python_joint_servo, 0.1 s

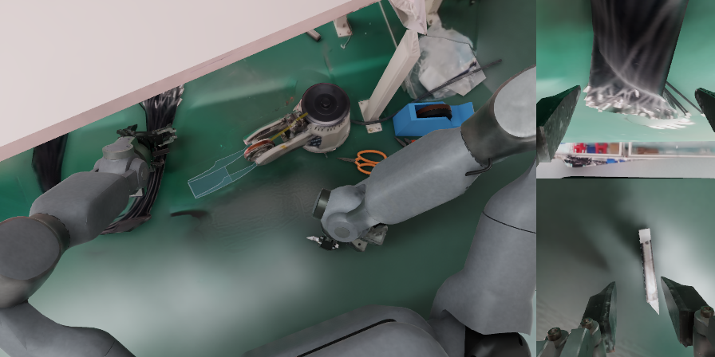R joints -116 -62 60 133 -44 29 -30, 249 -140 32, 0 0 -100, -76 65 0, 38. L joints 128 67 -53 -87 44 2 7, 676 184 46, 63 -20 -75, 31 95 0, 88. Camera 167 44 1063, 25 -9 -96, -34 -94 0
right.servo_j([-2.022, -1.079, 1.053, 2.325, -0.761, 0.507, -0.515])
right.gripper.move(0.038)
left.servo_j([2.235, 1.176, -0.918, -1.515, 0.760, 0.038, 0.128])
left.gripper.move(0.088)

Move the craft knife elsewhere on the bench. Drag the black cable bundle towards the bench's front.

right.servo_j([-2.024, -1.091, 1.059, 2.332, -0.762, 0.502, -0.517])
right.gripper.move(0.037)
left.servo_j([2.234, 1.195, -0.925, -1.479, 0.737, -0.033, 0.111])
